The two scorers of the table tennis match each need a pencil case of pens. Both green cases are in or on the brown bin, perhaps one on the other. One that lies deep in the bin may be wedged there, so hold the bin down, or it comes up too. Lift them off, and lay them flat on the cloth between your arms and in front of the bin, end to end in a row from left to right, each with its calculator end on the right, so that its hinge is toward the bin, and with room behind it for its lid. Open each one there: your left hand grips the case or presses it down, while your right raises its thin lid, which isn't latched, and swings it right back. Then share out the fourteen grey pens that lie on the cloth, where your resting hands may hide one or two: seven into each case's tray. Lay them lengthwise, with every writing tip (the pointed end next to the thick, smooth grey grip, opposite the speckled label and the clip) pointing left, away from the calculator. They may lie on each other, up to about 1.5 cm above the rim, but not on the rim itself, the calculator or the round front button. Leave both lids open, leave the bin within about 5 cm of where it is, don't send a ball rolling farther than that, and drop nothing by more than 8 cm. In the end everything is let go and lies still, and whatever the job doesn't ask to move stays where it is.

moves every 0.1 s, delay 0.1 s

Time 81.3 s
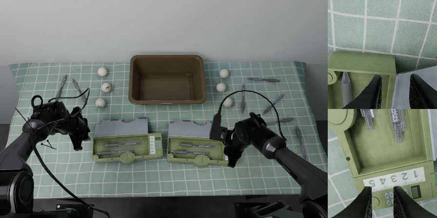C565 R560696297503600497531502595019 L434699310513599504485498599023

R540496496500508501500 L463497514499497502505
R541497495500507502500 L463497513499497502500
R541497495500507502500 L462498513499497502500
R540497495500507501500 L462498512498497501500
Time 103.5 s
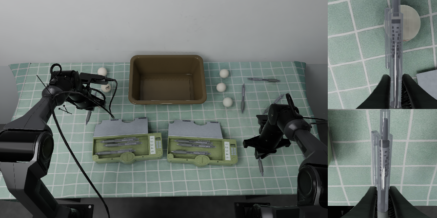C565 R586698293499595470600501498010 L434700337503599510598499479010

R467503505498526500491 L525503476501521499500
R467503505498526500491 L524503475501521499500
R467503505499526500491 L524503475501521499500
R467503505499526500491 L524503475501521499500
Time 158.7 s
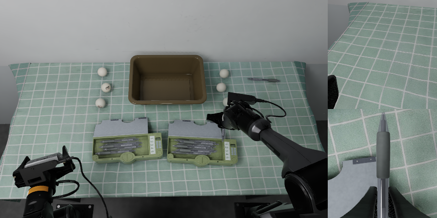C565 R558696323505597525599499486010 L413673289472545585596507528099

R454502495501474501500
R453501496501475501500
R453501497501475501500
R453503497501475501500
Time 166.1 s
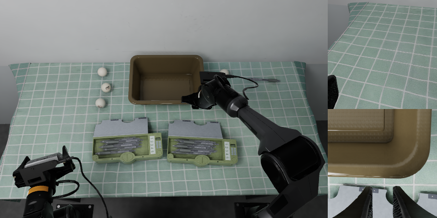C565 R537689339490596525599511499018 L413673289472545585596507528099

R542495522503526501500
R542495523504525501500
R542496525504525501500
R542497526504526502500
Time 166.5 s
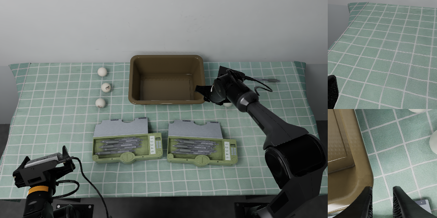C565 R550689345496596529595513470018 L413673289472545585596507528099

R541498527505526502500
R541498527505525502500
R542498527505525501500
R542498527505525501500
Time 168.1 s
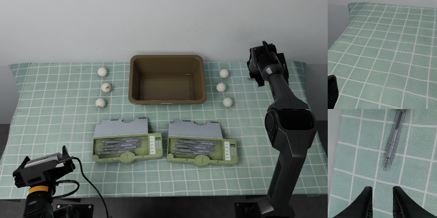C565 R596693375522591536517532407018 L413673289472545585596507528099

R525497507501513499500
R522497505500511499500
R519497504500510499500
R518497502500509499500
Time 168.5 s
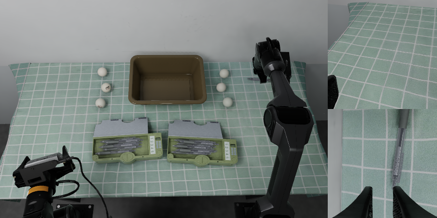C565 R601693378525591534505534406018 L413673289472545585596507528099

R517497501500508499500
R514496500499506498500
R514496500499506498500
R514496500500506498500
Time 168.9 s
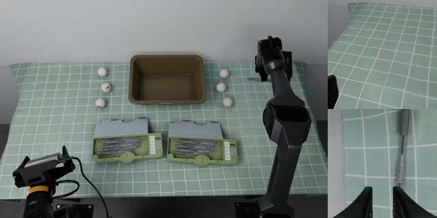C565 R603694380527591533498534406018 L413673289472545585596507528099

R515496501500506499500
R516496501500507499500
R514496499499505498500
R511497497499504499500
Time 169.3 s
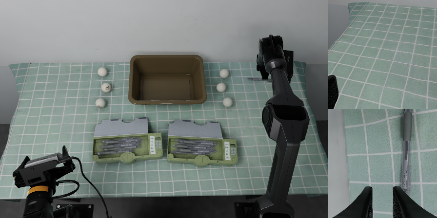C565 R605694381528590532494535407018 L413673289472545585596507528099

R508496497499503498500
R508496497499503498500
R508496497499503498500
R508496497
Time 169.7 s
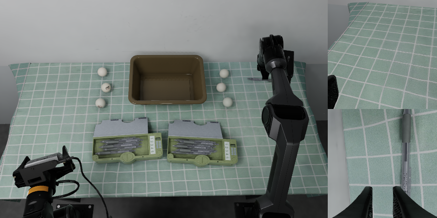C565 R606694381529591531493535407018 L413673289472545585596507528099

R506496497
R505498498
R503499499
hold
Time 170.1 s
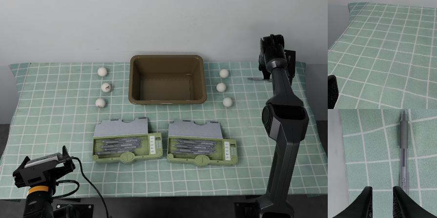C565 R608693380531590530492534406018 L413673289472545585596507528099

hold
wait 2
R504511498499499501500
R508521496498499501500
R511531495496499501500
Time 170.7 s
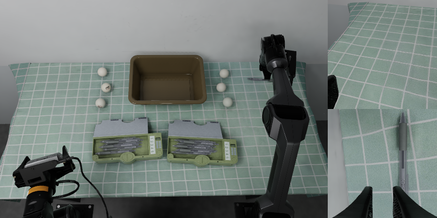C565 R609694380531591529491533406018 L413673289472545585596507528099

R511535497496498502500
R510536498497498502500
R508535498497498502500
R504532500
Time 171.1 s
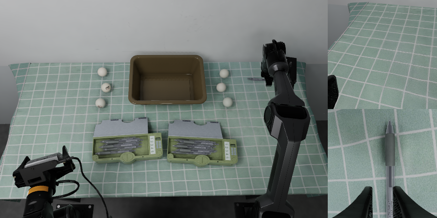C565 R613704378530592525491529405018 L413673289472545585596507528099

R501529501
R499524503
R498520504
R498513503
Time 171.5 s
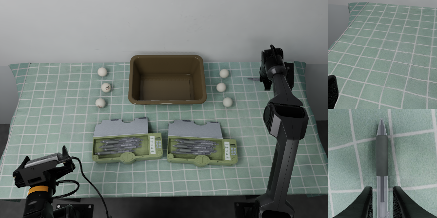C565 R615712378530593524492527404018 L413673289472545585596507528099

R498507502
R498503503
R499502502
R498502502
R498502502
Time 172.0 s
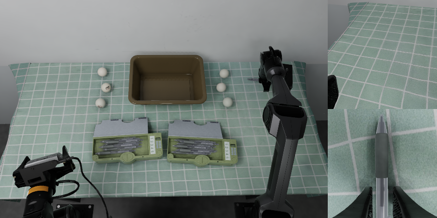C565 R615714378529593523492527404018 L413673289472545585596507528099

R498502501501499501489
R499503500500500501488
R499502500
R499501499
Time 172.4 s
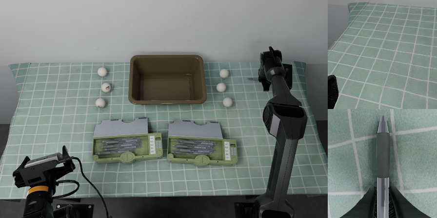C565 R615714378529592525492528404010 L413673289472545585596507528099

hold
R499484499
R499466499500500500491
R500451500502500499491
R501440501504499498491
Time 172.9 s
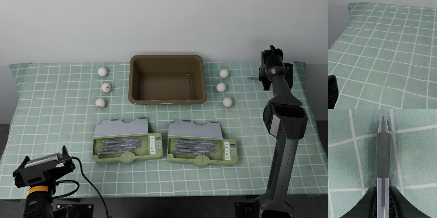C565 R614711378528593524492527404010 L413673289472545585596507528099

R501454502504499498491
R501473501
R501487500
R501492499
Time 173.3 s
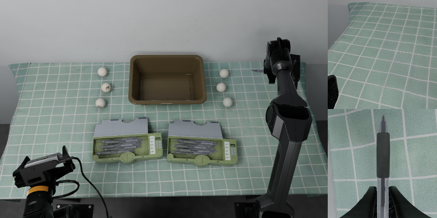C565 R614699379529592528492531405010 L413673289472545585596507528099

R501492500
R501492500
R501493500
R501494500
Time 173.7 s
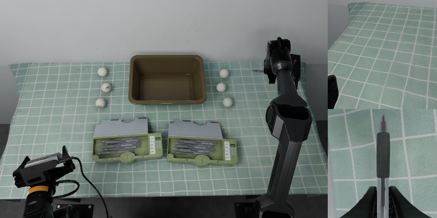C565 R614699379529592527492530405010 L413673289472545585596507528099

R501495501
R501498500
hold
hold
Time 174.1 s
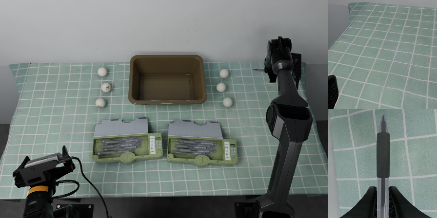C565 R614697379529592528493531405010 L413673289472545585596507528099

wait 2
R488499493499492499491
R475498487498484498491
R464496485498478497491
R458494488499475497491
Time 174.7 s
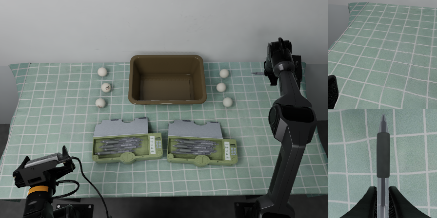C565 R611697374527592527501528404010 L413673289472545585596507528099

R455495488499474497491
R456495487498474497491
R457496485498475497491
R457496485498475497491
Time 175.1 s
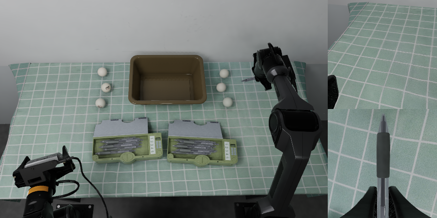C565 R598694369523592531529524407010 L413673289472545585596507528099

R456496484499475498491
R455496485498475499491
R455497484498475499491
R455497484498475498491
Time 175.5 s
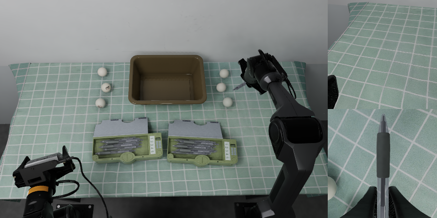C565 R586692363516593533554520418010 L413673289472545585596507528099

R455497483498475498491
R455497483498475499491
R455497483498475499491
R456497483498475499491
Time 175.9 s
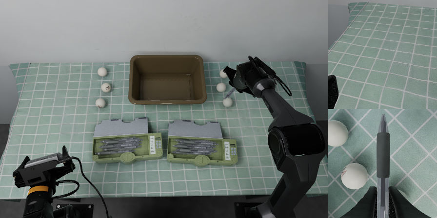C565 R573690357510594534576515436010 L413673289472545585596507528099

R455497483498475499491
R455497482498475498491
R455498481498475498491
R456499480498475498491
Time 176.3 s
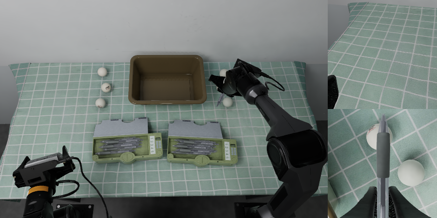C565 R560687351503594533591511460010 L413673289472545585596507528099

R456500479497475498491
R456501479497476498491
R457501478497476498491
R458502477497476498491
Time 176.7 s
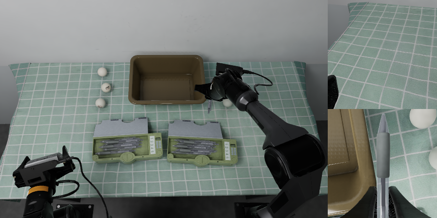C565 R546686346497595531599508487010 L413673289472545585596507528099

R458503476498475498491
R457504476498475498491
R457505477499476499491
R457505477499476499491
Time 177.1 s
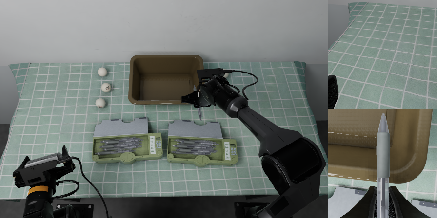C565 R534686340491596528599505515010 L413673289472545585596507528099

R457506477499476499491
R457506478500475499491
R456507479500475499491
R456508479501476499491
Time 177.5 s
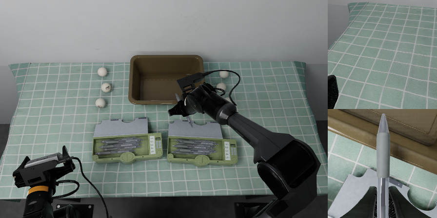C565 R521687332486596524591502542010 L413673289472545585596507528099

R455509480501476500491
R454508481501476500491
R453507482501476501491
R453507482501476501491
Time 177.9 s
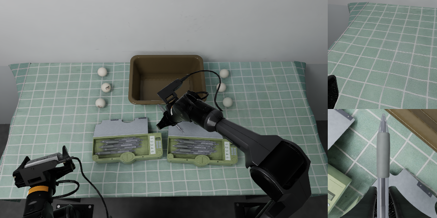C565 R508689326483596520575500566010 L413673289472545585596507528099

R453507481501476500491
R454508480501476500491
R455508479501475500491
R456509478500475499491
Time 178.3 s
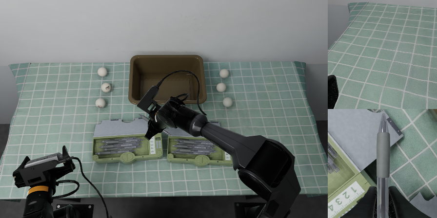C565 R494690320478596517554498584010 L413673289472545585596507528099

R456509478500476499491
R457509477500476499491
R459508477500477499491
R461508477500478498491
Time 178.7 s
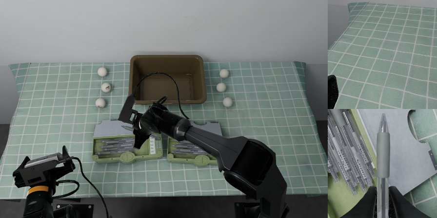C565 R480692314475596512528495596010 L413673289472545585596507528099

R466508480499481498491
R470508481499483499491
R475508484499486499491
R478508486499488499491
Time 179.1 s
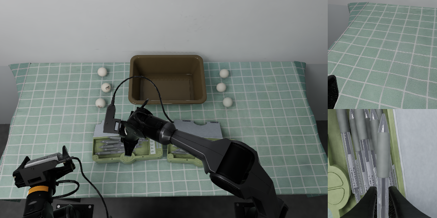C565 R469694308475597507507494600010 L413673289472545585596507528099

R482508488498491500491
R485509488498493500491
R487510490498495500491
R489511491498496500491
